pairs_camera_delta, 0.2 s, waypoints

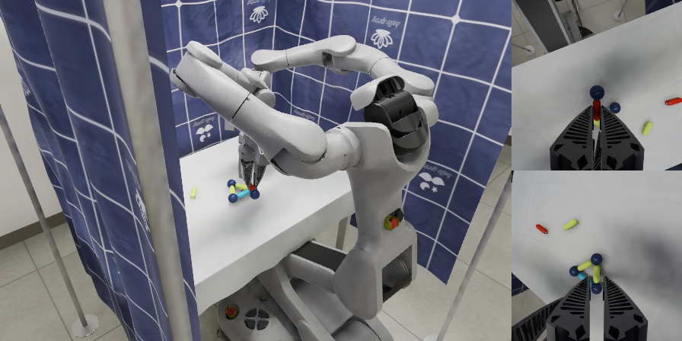R -42 10 1437, -12 95 30, 39 -23 89, 30. L -14 48 1362, -9 80 60, -95 12 -30, 16. Camera 889, 0 -83 -56

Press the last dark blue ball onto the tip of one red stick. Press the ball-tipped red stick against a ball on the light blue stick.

R: position x=-1 y=-2 z=+0 rotation rx=+0.2 ry=-0.1 rz=+0.3 grip=+1 | L: position x=+6 y=+2 z=+0 rotation rx=-0.7 ry=+0.9 rz=+1.6 grip=-16
